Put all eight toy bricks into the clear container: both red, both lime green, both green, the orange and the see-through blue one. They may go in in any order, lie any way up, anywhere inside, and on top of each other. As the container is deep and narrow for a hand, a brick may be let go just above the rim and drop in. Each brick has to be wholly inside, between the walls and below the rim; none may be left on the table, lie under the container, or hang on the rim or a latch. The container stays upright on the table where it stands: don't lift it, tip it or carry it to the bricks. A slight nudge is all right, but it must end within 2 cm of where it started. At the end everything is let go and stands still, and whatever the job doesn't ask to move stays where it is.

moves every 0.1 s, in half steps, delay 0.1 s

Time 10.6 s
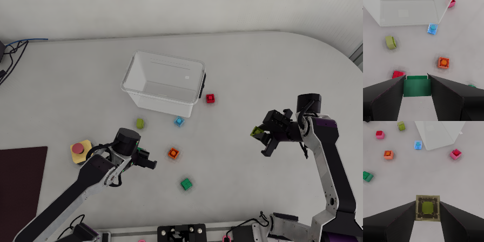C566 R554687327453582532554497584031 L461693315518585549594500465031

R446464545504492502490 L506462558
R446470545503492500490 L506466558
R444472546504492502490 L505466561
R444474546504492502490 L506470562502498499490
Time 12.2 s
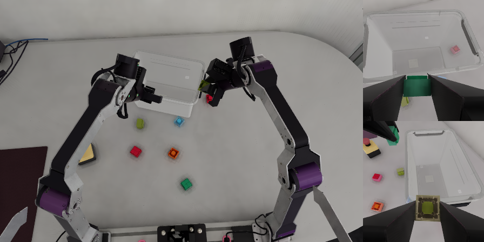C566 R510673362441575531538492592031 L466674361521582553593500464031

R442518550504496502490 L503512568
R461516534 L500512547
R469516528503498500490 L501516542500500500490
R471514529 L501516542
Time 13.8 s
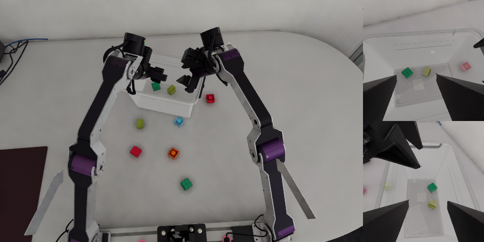C566 R494679376438572530533489594057 L468679381522581554593499464057

L495502504
L495502504
L495502504
L495502504
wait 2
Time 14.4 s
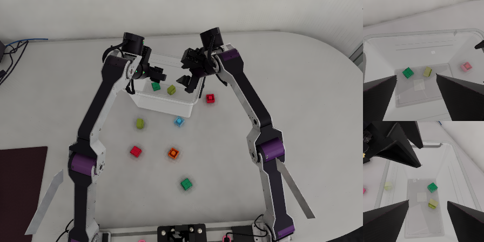C566 R493679376438572530533489594057 L468680381522581554593499464057

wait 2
R525492497500498500500 L505494474503502500500
R547484493498494501500 L509488448504502502500
R568486492496492501500 L513484426504502505500
R576482496498494501500 L521480420505502506500
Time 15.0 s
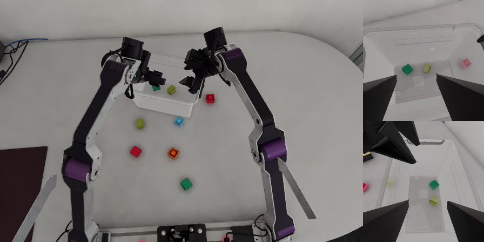C566 R498679375437573527530491595057 L468680376521581555593500463057

R576492496497494502500 L522490419505502506500
R574498495496492501500 L523500421505502504500
R573516498494494499500 L525512422505504504500
R568522502496494501500 L526520424504504505500
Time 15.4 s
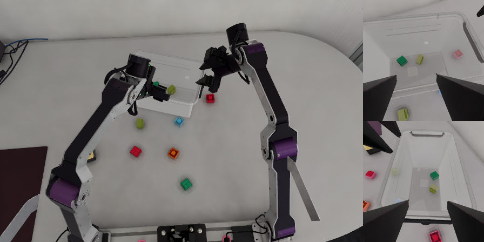C566 R513678374436573522524492597057 L472679361520579557592505461057

R561538502496492501500 L528532430504504505500
R555552504494492499500 L531542437504506502500
R545564504492492499500 L530556450502506503500
R538568504492492499500 L530564460502506503500
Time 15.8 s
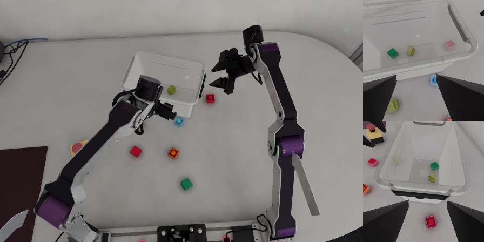C566 R523685375435574517517493598057 L477686350520578559591508459057

R529572506493492500500 L531568472502506503500
R525572507493492500500 L529574479502506503500
R518574507494492499500 L529576489502508503500
R513572508494494499500 L527578493500508503500
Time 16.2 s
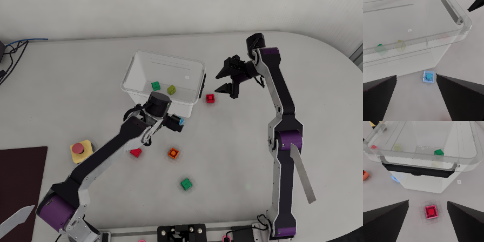C566 R528699376435576510511497599057 L483698348523576561589509455057

R509546506 L516556495498506504500
R508542507497496500500 L513546498500504503500
R506540508 L516542501501504502500
R506536508500496500500 L517540500501506502500
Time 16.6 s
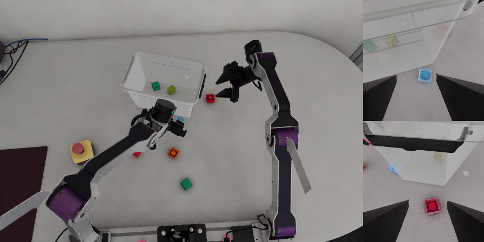C566 R529707377436576507509499600057 L486706349524575561587510453057

R505534506 L513540498
R505528504500496500500 L510530497
R504520505 L510524497500504500500
R504516505 L510520497
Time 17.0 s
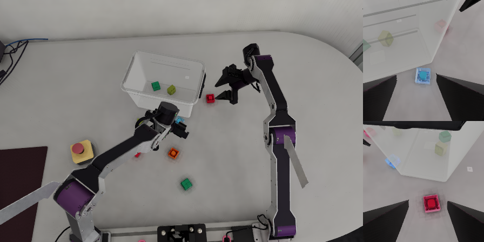C566 R529713377436576504506500600057 L488711350525575561586511451057

R504514505500498500500 L509522498
R504516505 L509520498498504501500
R502518503 L510520497
R502514503 L509514498
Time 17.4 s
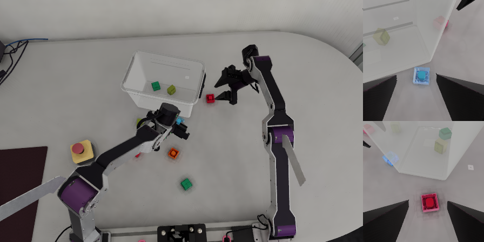C566 R529716378436577504506500600057 L488715350525576560586511450057

R502506503 L508508497
R503504500 L508504497
L508500497
L506500498
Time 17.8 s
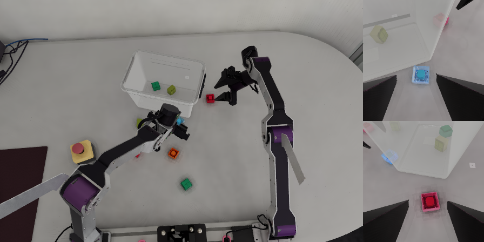C566 R529717378436577503505500600057 L489716350525576559586511449057

L506500498
L506500498
L505500496
hold
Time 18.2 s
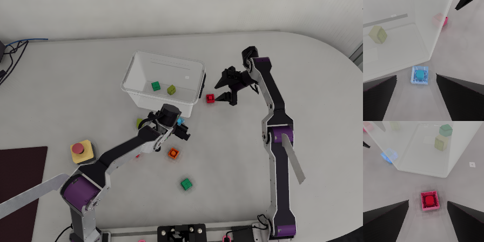C566 R529717378436577504505500600057 L489716350525576560585511449057

hold
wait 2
R488522504499502498500 L502506503506498491500
R475544506499506498500 L504514505510496483500
R472550503 L502536506506494481493
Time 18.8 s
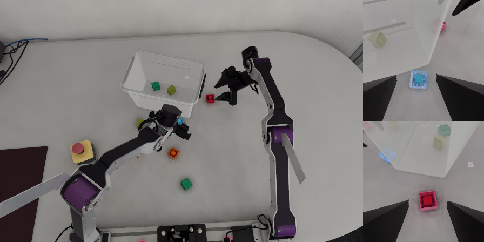C566 R528719380436576507508498600057 L491715351530571564586508450057

R471552494497502500500 L502550509506492481493
R480538497497502500496 L500558513505492486495
R486528495 L497560512500494490500
R490516497497500500460 L497548512498496494500
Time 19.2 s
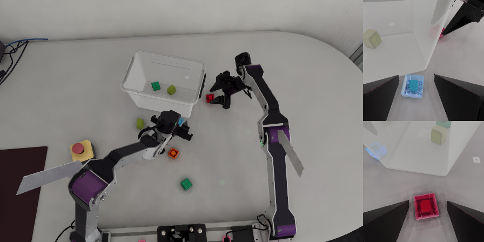C566 R525726380436576507509499600055 L493722353536564568588501453050

R493510498497500500460 L496536511
R496500498499500498468 L496520508498498501460
R499496498499500498476 L496508505500498500460
R508478497499500498476 L495498504500498500472
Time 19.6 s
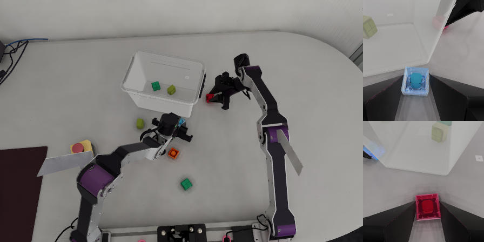C566 R524727380436576506509499600033 L493728354536564568589500454034

R516462498500500500476 L494494502500498500477
R524442499 L490480493500498500477
R531428502 L488470487500500500477
R528430504 L487466485
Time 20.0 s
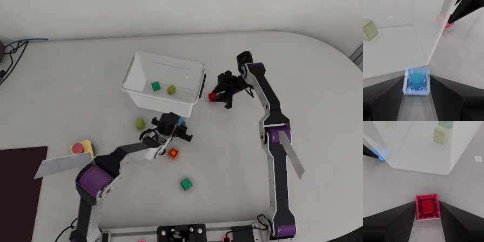C566 R528720378436577505508501600033 L493725353536564568589500454032

R515456504 L488480491
R504480502 L489480488
R497492500 L488476484
R497496500 L488472484
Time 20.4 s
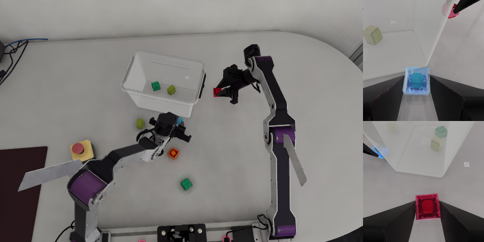C566 R530715379436577506509499600033 L491721351536564568589500454032

R497496500 L489472488
R496496498 L489480488
R498498497 L490486490
L490488490
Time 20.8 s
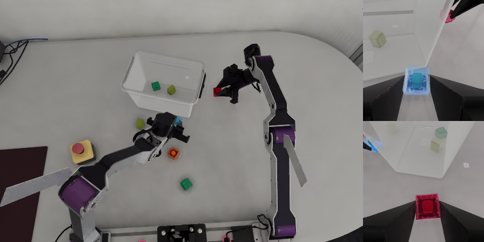C566 R530714379436577506509499600033 L490716349536563568589500454032

L493488490
L493488490
L494490492
L495496494
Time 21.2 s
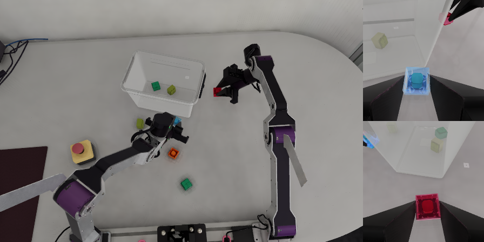C566 R530714379436577506509499600033 L489714348536563568589500453032

L495500496
L495502496
L495504496
L496504498
L496504498
L496502498
hold
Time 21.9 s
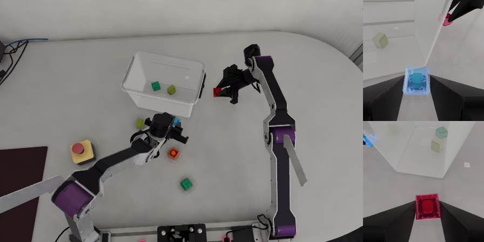C566 R530714379436577506509500600033 L489714347536564568588500453032

hold
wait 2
R505472496501504502490 L490468493
R508442494502508503490 L481436484
R507412492507512502490 L476398488502498499490
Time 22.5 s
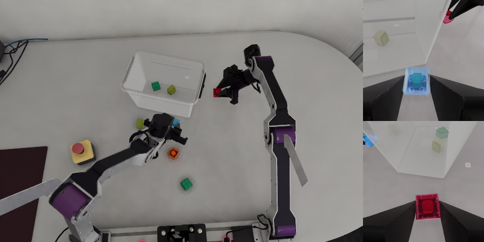C566 R530713378436576506510500600033 L488712345535566567589500454032

R507400492510516503490 L471382494
R497400492510514503490 L470374513
R490402493510512503490 L472374526504500495490
R476408495507512502490 L469386545
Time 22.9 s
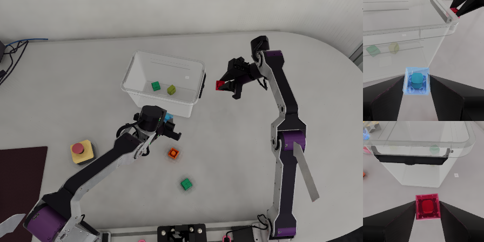C566 R531694377435574516521497598033 L481691344534567566589499455032

R464412495507512502490 L470396560
R450422497508510501490 L473422567
R444430499508508501490 L478448568502500499490
R458452501507504500490 L484476549
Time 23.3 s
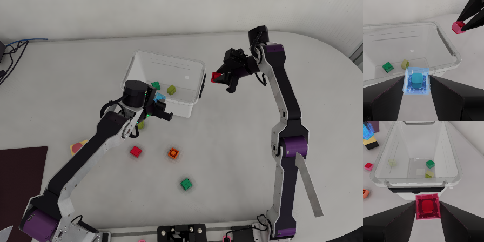C566 R522680375435573523530497595033 L476675355535566567589499455032

R452466503506504501490 L486488555
R440472507504508502490 L484492566498500501490
R426482507506508501490 L481502579
R423492507506506501490 L483512577
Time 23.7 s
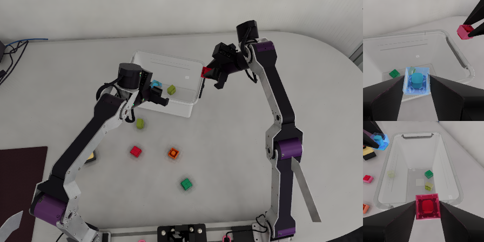C566 R514675376436572527534496594033 L473673364534567567589499455032

R450500502 L489514553497500500490
R462506506504502499490 L492516543
R467514509 L494516539
R465518506500504500490 L493512540500502500490
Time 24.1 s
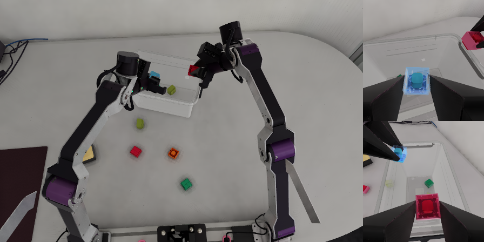C566 R503674377436570531537493593033 L471676374533567566590499456032

R465518503 L493516535
R475512503 L495512526
R482510506502502499526 L497510520500500500527
R486508508502504499526 L497508517500500500527
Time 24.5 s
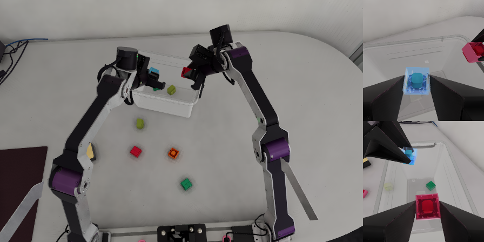C566 R498677377436571531538494592037 L470679379533568565590499456036

R486506505502502499521 L497506517500502500521
R485508503 L496508518
R485508506502502499500 L496508518
R486506505 L496508515
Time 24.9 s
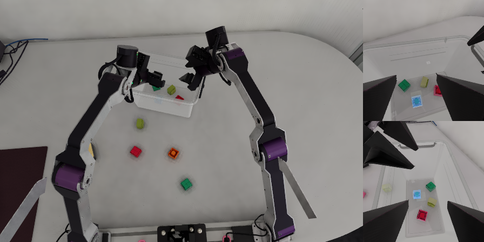C566 R496679378437571531539494592058 L470680382533568565590499456057

R491504504 L497504510
R497500502 L499502506
hold
hold
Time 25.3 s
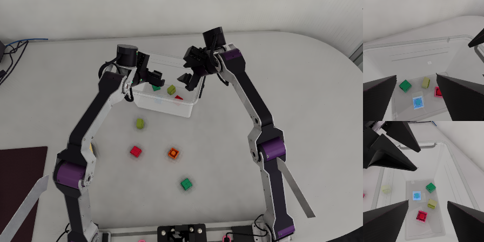C566 R495679378437571531539494592058 L469681383533568565590499456057

hold
hold
hold
hold
hold
